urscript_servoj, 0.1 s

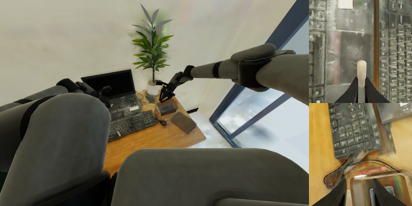R joints -77 14 -92 -52 54 4 -71, 511 11 133, -34 56 -75, 94 18 -29, 29. L joints -22 74 -19 -95 20 20 -81, 473 362 112, -2 -53 -85, -90 -35 25, 7. Torso joints 558. Base. Camera 64 58 569, 70 0 -72, 0 -100 0
servoj([-1.3490, 0.2438, -1.6032, -0.9024, 0.9416, 0.0621, -1.2315]) # right
rq_move(173) # right
servoj([-0.3806, 1.2916, -0.3281, -1.6622, 0.3463, 0.3412, -1.4086]) # left
rq_move(235) # left
set_torso([0.558])
set_base([0.000, 0.000, 0.0000])

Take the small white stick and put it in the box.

servoj([-1.3266, 0.2579, -1.5777, -0.9023, 0.9827, 0.0621, -1.2565]) # right
rq_move(170) # right
servoj([-0.3530, 1.3130, -0.3277, -1.7037, 0.4777, 0.3578, -1.3712]) # left
rq_move(255) # left
set_base([0.000, 0.000, 0.0002])
